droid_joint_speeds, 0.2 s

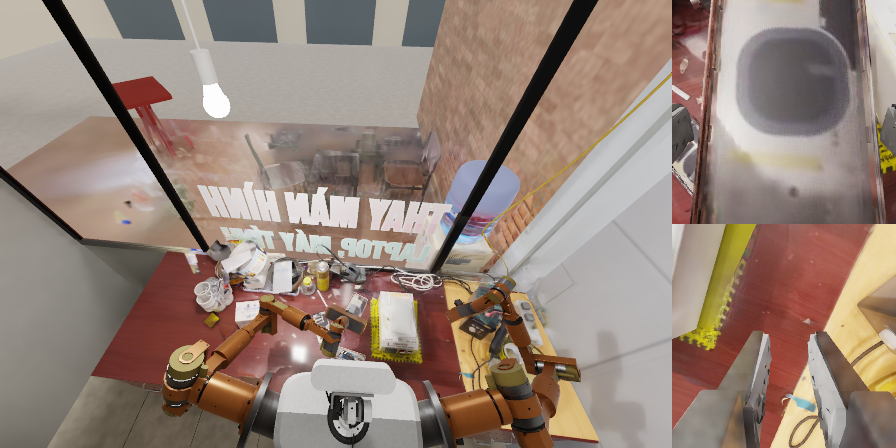R joints 118 -48 -81 -119 69 127 23, 357 -471 252, 16 6 -99, 34 -94 0, 14. L joints 28 102 -17 -108 -25 108 -85, 349 -25 230, 52 -22 -83, -40 -92 -1, 74. Camera -105 32 1312, 67 3 -74, 5 -100 1

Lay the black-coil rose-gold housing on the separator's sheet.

[0.00, 0.00, 0.00, 0.00, 0.00, 0.00, 0.00, 0.84, -0.42, 0.25, 0.17, 0.72, -0.40, -0.74, 0.33, 0.26]
